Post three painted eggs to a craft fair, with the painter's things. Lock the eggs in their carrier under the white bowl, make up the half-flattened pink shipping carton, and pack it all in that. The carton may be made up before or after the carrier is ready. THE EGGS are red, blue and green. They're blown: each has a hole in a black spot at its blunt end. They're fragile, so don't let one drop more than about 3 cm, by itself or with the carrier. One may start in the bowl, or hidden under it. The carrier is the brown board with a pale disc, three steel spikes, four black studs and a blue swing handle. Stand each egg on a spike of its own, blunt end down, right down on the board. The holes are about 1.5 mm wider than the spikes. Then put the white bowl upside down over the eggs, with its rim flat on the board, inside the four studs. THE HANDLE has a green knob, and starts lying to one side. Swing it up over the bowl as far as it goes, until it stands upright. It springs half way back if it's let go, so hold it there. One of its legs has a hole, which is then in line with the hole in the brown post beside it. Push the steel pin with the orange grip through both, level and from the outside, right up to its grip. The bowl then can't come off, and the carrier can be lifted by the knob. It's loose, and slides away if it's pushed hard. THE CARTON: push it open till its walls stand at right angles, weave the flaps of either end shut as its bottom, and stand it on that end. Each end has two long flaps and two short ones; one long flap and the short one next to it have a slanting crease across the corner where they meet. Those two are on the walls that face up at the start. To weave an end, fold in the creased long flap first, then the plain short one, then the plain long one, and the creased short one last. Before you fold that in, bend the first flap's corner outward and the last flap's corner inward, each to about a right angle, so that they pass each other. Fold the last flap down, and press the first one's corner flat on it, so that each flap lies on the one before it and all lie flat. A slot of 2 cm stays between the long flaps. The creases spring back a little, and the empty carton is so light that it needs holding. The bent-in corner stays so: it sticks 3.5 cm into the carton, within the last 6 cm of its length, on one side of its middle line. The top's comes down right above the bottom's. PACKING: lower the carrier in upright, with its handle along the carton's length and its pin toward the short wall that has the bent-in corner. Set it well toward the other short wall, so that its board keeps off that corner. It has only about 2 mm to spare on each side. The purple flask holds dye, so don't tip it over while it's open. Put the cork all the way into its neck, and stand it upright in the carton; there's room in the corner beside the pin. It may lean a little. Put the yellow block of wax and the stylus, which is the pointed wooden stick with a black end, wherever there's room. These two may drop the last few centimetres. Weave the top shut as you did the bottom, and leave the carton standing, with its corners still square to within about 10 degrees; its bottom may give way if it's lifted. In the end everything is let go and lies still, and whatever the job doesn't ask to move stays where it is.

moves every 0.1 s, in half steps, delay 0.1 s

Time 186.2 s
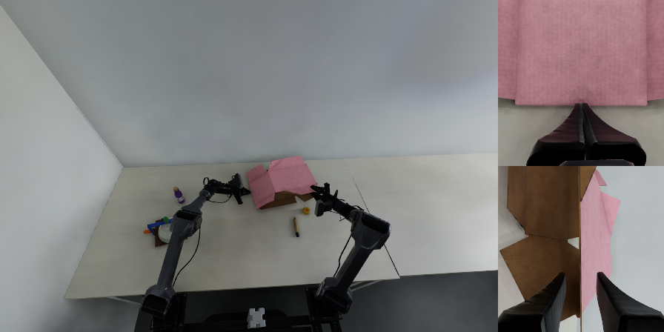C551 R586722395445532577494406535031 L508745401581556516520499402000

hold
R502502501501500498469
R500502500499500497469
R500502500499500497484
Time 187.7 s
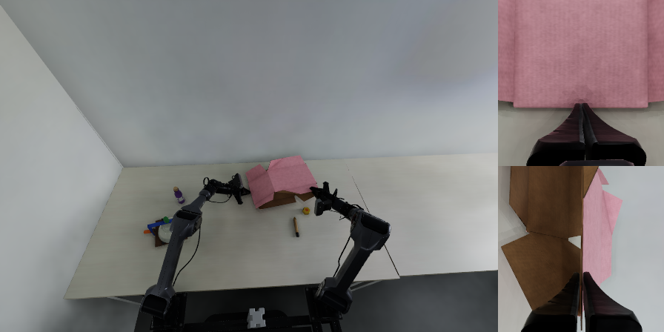C551 R584720394446535576490407535003 L508745401581556516520499402000

R448456485
R445458486501502507498
R433462483501500509498
R425464482501498509498 L503502497
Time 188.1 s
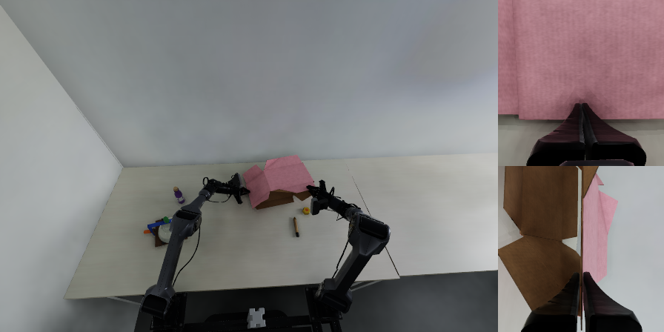C551 R577714392448535578489407535003 L507745402581556517521500402000

R425472482501498509498 L505502493
R431482482499498508498 L507502494
R440490482499498508498 L508504492
R450496484500496506498 L510504491
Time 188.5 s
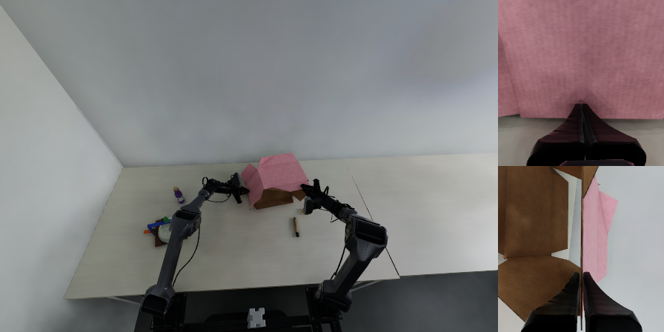C551 R569709391447533578491406534003 L506745403581556518522500402000

R456500486498496506498 L510504491
R462500488 L511504489
R464500487 L511504489
R464502487 L514504488
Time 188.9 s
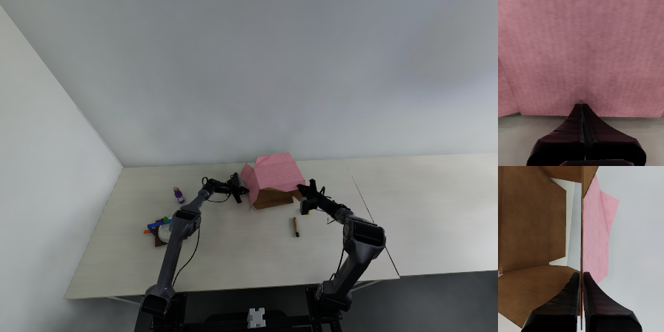C551 R565709390447533578492406534003 L506745403581556518522500402000

R467504486 L514504488
R470504488 L514504488
R476504490 L514504488
R482506491 L514504488
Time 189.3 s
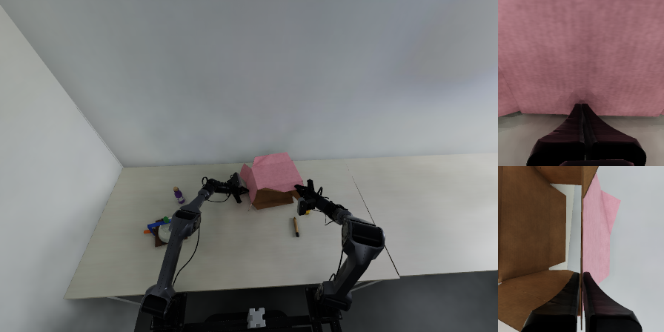C551 R562708389447533578492406534003 L506745403581556519522500403000

R484506491 L514504488
R486508492 L514504488
R486508492 L514504486
R486506492 L514504488
R486506492 L514504488
R486506492 L514504488
R486506492 L514504488
R486506492 L514504488
R488506493 L512504488
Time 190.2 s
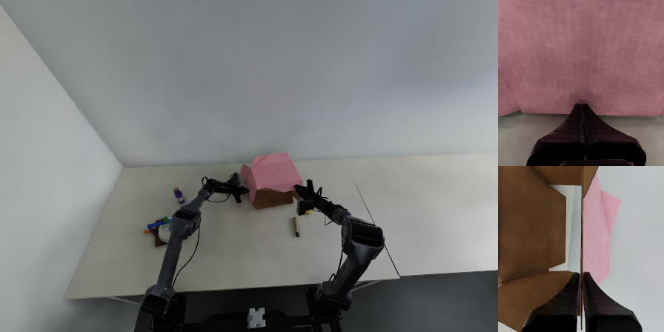C551 R561709389447533578493407535003 L506745403581556519522500403000

R490504494 L511504489
R493502497 L508502492
R494500498 L503502493
L502502494
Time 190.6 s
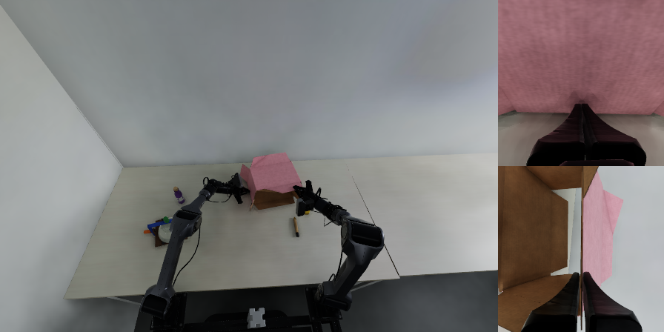C551 R560709388446533577493407535003 L507745402581556518521500402000

L500502496
L500502496
L500502496
L500502496
L500502496
L500502496
L500500496
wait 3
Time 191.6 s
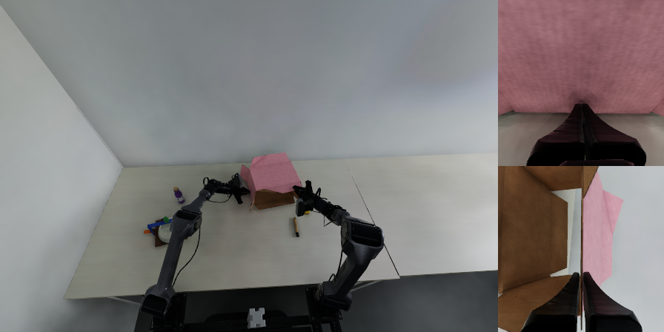C551 R560709388446533577492407535003 L508745402581556517521500402000

hold
R494500498
R488502497
R488502497
R486502496
R486502496
R489502495
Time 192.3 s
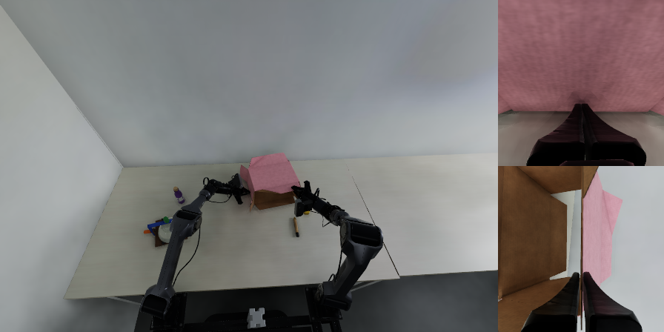C551 R558709388445532577493406534003 L508745401581556516520499402000

R494502498
hold
hold
hold
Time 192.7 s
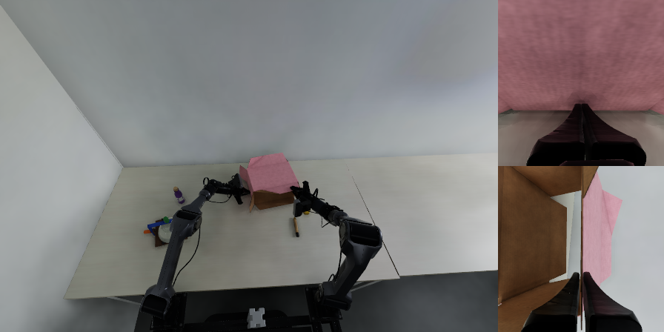C551 R557709388445532577493406534003 L508746401581556516520499402000

L476486490
L452474476
L432460470
R508502501 L419450475
R510502502 L408448481504494500500
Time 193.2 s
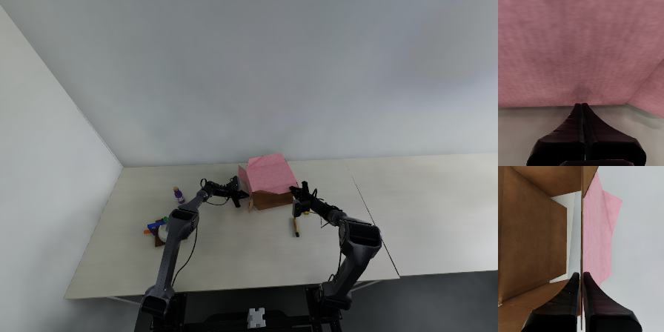C551 R555709387444532576493406534003 L503742393581557513517497402000

R510502502 L406450481504494500500
R510502502 L410452476
R510502502 L411454474
R510502502 L414454473
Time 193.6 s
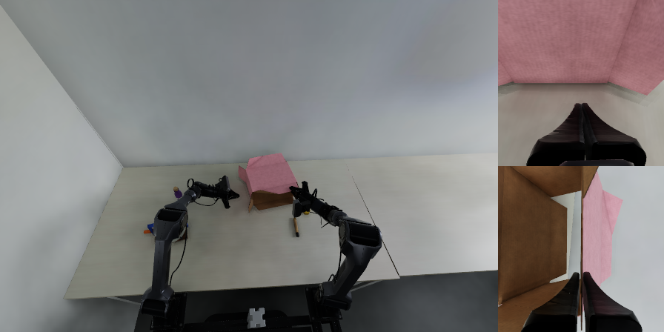C551 R555709387444532576493406534003 L491735389581556514519498402000

R494500489501510498498 L414454473
R478498476501516498498 L413456470
R468496467501520498498 L412458468
R458494461501526498498 L416456463499490508500
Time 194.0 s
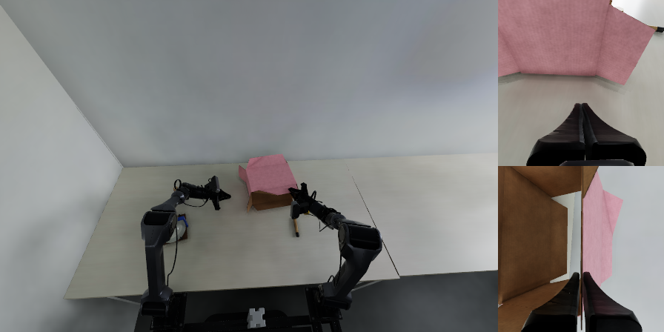C551 R553709384448533579495407535003 L480728383582555515519498402000

R451490456502530501498 L419454460495480511500
R467490471503522499498 L439466475496482509500
R467490471503524499498 L457472482495472513500
R460490466503528499498 L469478487493462517500
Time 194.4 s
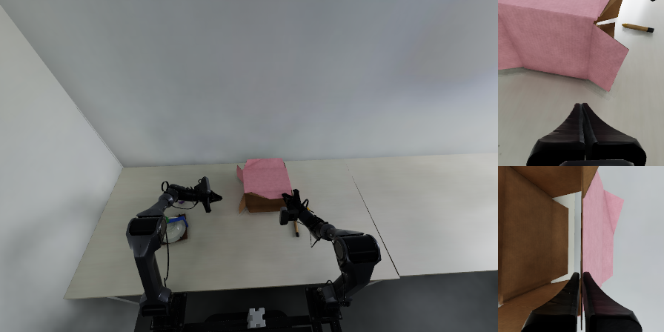C551 R545709377459534585500407537003 L471719376579559519526497404000

R445490456503532499498 L472474484491454522500
R443490455503536499498 L474472485491452522500
R468490474504526500498 L474482494493464517500
R474492479503526499498 L474484496494466515500
